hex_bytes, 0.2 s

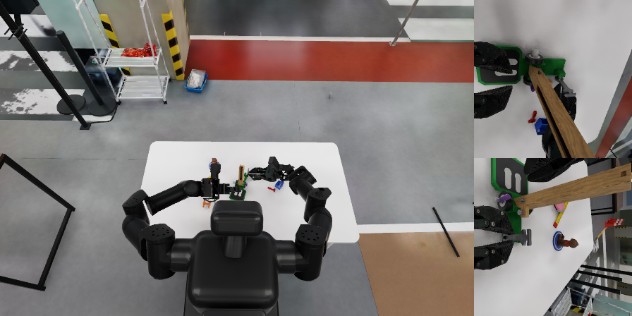R 86 1342 754, -83 50 25, 28 0 96, 11. L 16 1327 647, 61 72 33, 79 -55 -26, 21. Camera 1384, 1 84 54, 100 -1 0

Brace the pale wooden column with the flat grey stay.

808800808800800800FFF800800800800800800C34
